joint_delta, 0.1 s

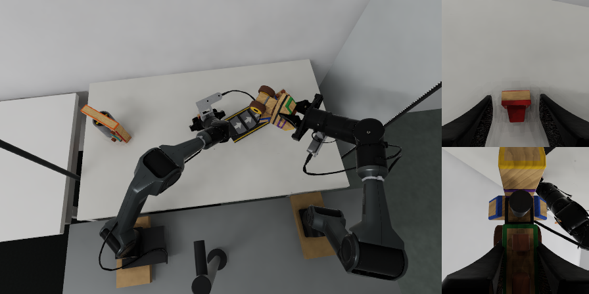R joints -19 65 -53 61 64 84, 301 -221 271, 61 65 -45, -78 60 -19, 31. L joints -52 134 -96 58 56 -106, 439 39 31, 66 28 -70, 39 -92 0, 56. Camera -46 -5 908, 37 -2 -93, -9 -100 -2

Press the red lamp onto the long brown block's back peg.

R500500500500500500469 L506509491494499498459
